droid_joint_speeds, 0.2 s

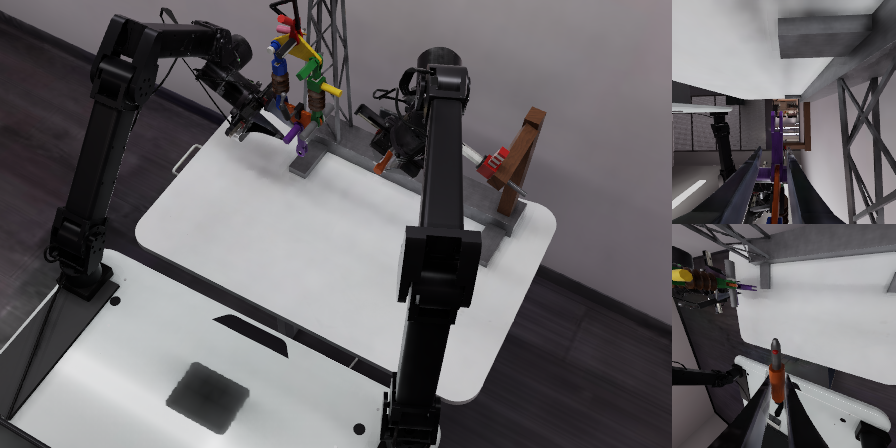R joints 24 100 106 -81 -22 26, 309 -98 305, 5 45 -89, 3 -89 -45, 13. L joints 1 132 98 -61 65 -79, 422 154 136, -4 -91 -42, 100 -6 3, 29. Camera -399 -397 1233, 51 27 -82, 48 -88 0

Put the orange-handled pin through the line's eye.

[-0.54, -0.03, 0.00, -0.13, -0.43, -0.31, 1.00, 0.00, 0.00, 0.00, 0.00, 0.00, 0.00, 0.66]
